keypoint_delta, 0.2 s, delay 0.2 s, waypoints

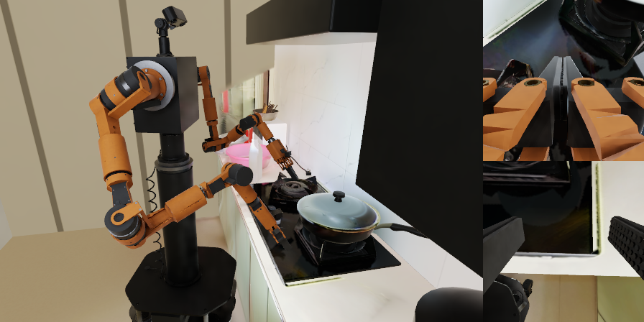R 144 586 820, 54 83 12, 23 -1 -97, 71. L 244 528 1231, 53 76 -37, -56 -1 -83, 0. Camera 703, 0 34 94, 100 0 0

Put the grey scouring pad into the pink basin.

R500500499499499506501501498 L491519475440527487492524543
